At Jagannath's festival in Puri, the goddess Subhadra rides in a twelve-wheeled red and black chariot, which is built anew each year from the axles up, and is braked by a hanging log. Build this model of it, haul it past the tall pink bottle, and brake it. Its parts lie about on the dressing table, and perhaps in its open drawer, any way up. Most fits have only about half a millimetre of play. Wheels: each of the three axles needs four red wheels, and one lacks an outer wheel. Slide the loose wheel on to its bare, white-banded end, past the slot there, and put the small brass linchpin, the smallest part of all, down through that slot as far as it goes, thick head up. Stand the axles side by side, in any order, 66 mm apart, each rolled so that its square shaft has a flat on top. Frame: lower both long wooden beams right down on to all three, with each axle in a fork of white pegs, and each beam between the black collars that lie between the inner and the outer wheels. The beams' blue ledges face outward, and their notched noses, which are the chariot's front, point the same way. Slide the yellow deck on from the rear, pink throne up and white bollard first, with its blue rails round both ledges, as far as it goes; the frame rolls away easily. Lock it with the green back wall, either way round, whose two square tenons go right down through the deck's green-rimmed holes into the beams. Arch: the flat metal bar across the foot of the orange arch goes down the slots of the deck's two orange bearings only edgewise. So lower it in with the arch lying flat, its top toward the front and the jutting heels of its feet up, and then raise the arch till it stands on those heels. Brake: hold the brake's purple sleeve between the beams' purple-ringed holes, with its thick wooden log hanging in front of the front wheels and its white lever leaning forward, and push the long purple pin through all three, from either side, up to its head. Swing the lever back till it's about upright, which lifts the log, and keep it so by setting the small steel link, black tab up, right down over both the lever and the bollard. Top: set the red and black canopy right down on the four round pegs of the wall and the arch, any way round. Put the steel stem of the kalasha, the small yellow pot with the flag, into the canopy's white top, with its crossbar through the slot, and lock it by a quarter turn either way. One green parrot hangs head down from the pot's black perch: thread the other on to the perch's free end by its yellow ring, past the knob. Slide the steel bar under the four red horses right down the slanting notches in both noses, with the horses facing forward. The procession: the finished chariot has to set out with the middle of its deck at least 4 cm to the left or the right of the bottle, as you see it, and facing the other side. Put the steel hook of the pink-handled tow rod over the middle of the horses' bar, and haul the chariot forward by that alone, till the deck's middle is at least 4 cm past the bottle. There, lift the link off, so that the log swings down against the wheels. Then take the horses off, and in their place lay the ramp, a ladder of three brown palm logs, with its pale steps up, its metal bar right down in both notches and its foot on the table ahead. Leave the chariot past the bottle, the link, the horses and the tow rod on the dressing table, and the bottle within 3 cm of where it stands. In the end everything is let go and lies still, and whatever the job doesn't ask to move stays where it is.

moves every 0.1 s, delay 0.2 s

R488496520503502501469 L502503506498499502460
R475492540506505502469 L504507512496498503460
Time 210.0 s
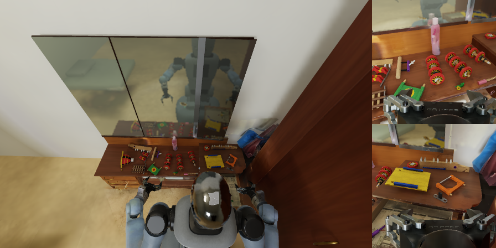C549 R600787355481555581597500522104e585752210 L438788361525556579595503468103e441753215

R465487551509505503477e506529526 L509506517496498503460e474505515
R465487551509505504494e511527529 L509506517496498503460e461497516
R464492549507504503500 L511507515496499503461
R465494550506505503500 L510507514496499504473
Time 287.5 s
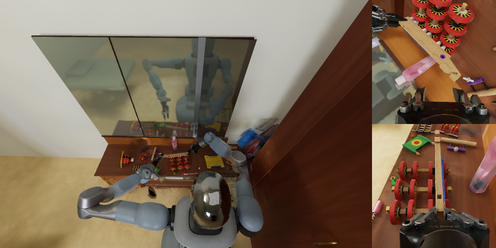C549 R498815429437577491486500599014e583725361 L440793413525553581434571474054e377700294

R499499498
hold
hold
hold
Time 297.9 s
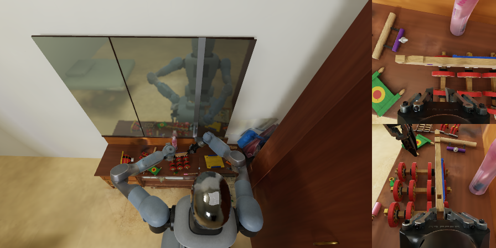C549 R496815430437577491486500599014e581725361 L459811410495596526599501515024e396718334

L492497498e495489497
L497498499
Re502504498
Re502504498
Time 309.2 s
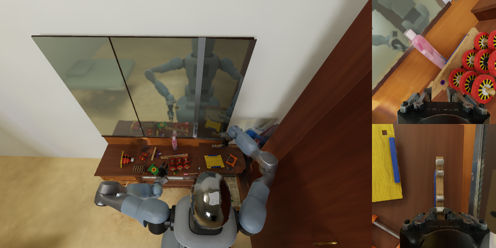C549 R582804445489598517498483598014e619709349 L450810405513535593562570464030e383719311

hold
R482487492494504509490 L508495499507506504500
R465475484488507517490 L516489498515513509500
R459467485488508520490 L518491495516515510500
R459468485488509520490 L517492495516514510500
R459470483487509519490 L518491496517514511500
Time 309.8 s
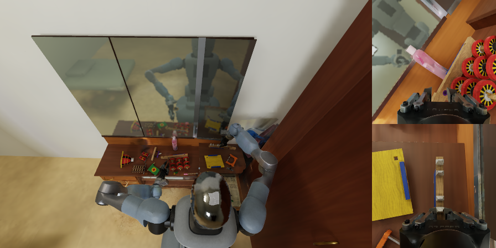C549 R573797440474596507506495600014e618708350 L455806405522523595551580468030e384720313

R458471483486508519490 L518491496516514511500
R457473483487507520490 L517491497516514511500e504508503
R459474484487508520490 L517489498517514511500e504508503
R460478484487508520490 L516489499517513510500
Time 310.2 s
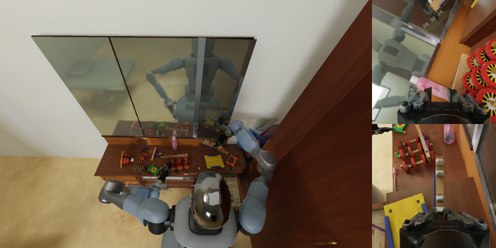C549 R555784432448585493516518597014e617710350 L464801403541505591532593481030e386723316

R460479485487508520490 L517488499517514510500
R460483485487508520490e504512495 L518488498517514511500
R460485486487508520490e505514494 L516487500518514511500
R463492488487508519490 L518487499518514511500
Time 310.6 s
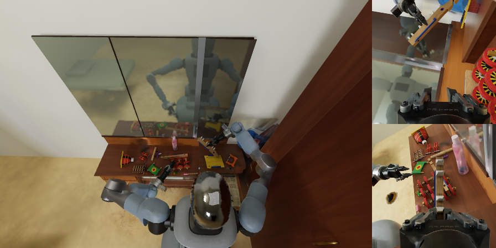C549 R538773426424564487519541589014e617716349 L472796402559491580515599500030e388725318

R461494489488508521490 L517488500518514511500e504502505
R461497491488508521490 L518487499518514510500e503502505
R461500491488508521490e496530491 L516487502517513510500
R461502493488508521490e493531491 L518486500517514510500
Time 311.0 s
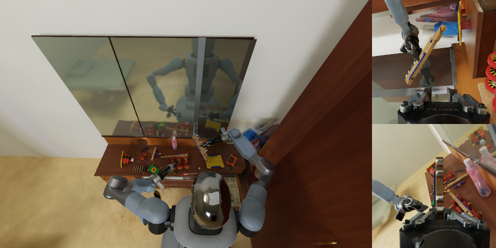C549 R522768422407536489514561578014e618725346 L480791400577483561502597524030e390725322

R461506492488508520490 L518484501518514510500
R467505494491507517490 L515488501515511509500
R474503494493505513490 L511490502512509507500e502497505
R482500498495504510490 L508493501508507505500e501500501
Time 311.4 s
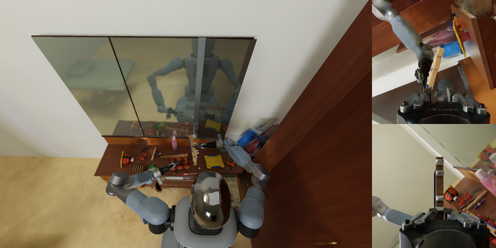C549 R507768420400507497503576565014e615738342 L488786399590483540495588547030e392724326

R485500498496503509490e493508499 L506493503506504503500
R490501498497502506490e496502502 L505496501504503502500
R493504498 L504496502503502502500
R496501500 L502497502
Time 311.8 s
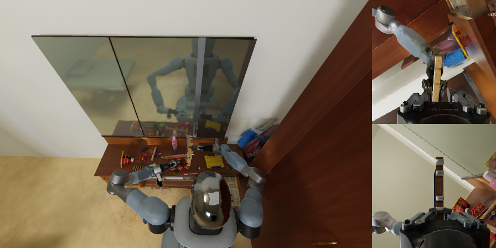C549 R500768419400492503495581559014e612745340 L491784398594486530494582556030e392723328

R497500500 L501498502
L500499500
hold
hold
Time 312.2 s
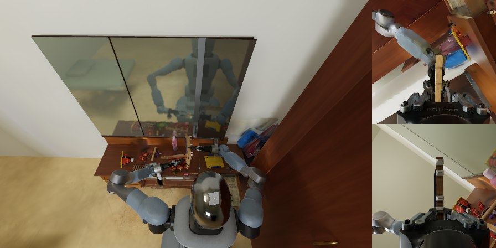C549 R499769419400492503495581558014e612745340 L491783399595487529494581558030e393722328

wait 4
L508500502
L515500503501501499500
L519497503
L517497505
L515498506
L516496505
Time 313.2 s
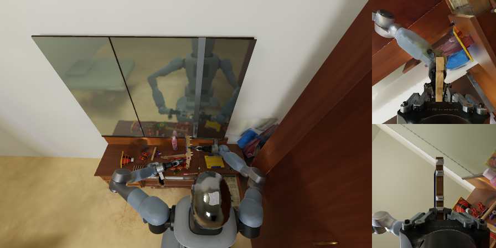C549 R499769419400491503495581558014e611745340 L497783400595486528495581559030e394723331

L511496504e502505500
L507497502e500505498
L503499500499500499470
L501500499499500500470
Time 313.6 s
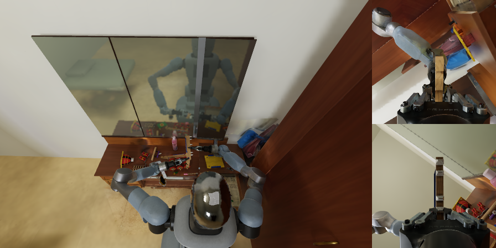C549 R499769419400491503495581558014e611745340 L502782402595486528495580559030e396724332

L500500500500500500481
L500500500500500500487
L500500500500500500487
L500500500500500500487
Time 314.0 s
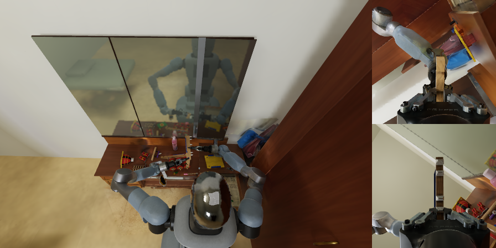C549 R499769419400491503495581558014e611745340 L502781402595486528495581559014e396725331

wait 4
R500500500500500501516
R500500500500500501516
R500500500500500500513
hold
hold
hold
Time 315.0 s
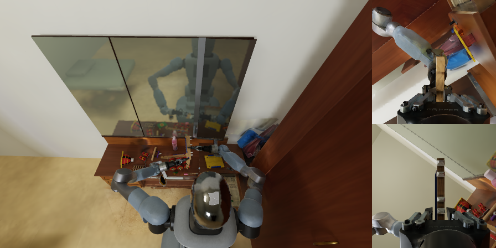C549 R499768419400491503494581559027e611745340 L502782402595486528495581559014e396725331

hold
R512502499
R524503498
R528504499
R524504499
R515503499 L484507502504504508490
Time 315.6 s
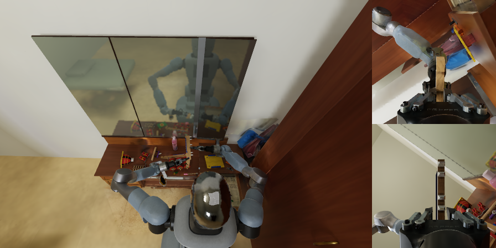C549 R505768418401490503494581559028e614744339 L502782402595486528495581559014e395724331

R510503500 L468514503509508517490
R504501500 L457515511512508522490
R502501500e503492504 L458513511512508522490
Re503491504 L461513509512509522490
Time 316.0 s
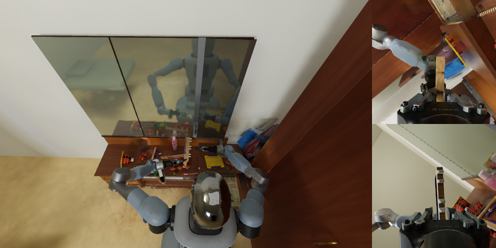C549 R510769418400491503494581559028e616743338 L495786401598499519488575565014e394720331

L461513508511509522490e494483496
L465512508510509521490e495484496
L469509509511508521490
L473509507511509522490
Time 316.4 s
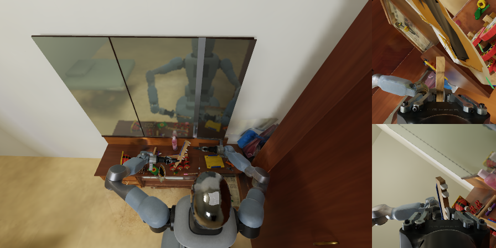C549 R511770418400491503494581558028e616741339 L479793402595529506477558578014e392712330

L476508504510509521490
Re502492504 L481508502509509521490
Re502491504 L483508501508509522490
L487507501508509522490
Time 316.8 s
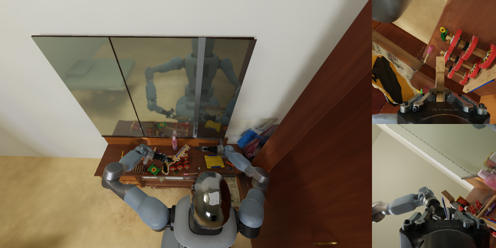C549 R511770418400491503494581558028e616741339 L468799403582558501472538588014e391704330

L489506500508510522490
L491506498508510522490e501487501
L491506499508510522490e502488501
L496505499507508517490
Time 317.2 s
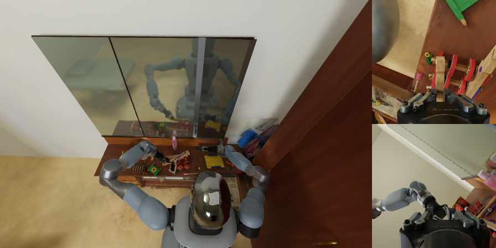C549 R511770418400491503494581559028e617739340 L460803403558582499474520595014e391696330

L498504499506507513490
L496506498504505512490
Re501493503 L496505499503505510490
Re501492504 L499511499503504507490
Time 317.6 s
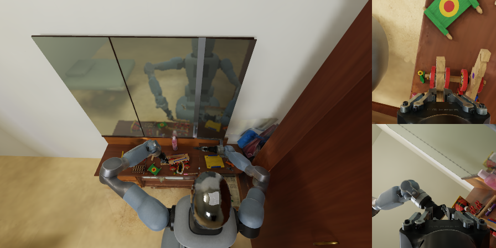C549 R511770418400491503494581558028e617739340 L457806402536593501481506598014e392693332

L498519500502502506490
L499518498501502504490
L499513499
L498505501
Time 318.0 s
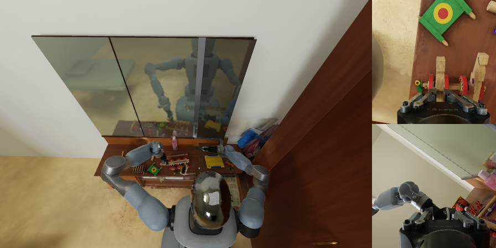C549 R511769418400491503494581559028e617737341 L456811402526596503485501599014e394692334

L499502501
hold
hold
hold
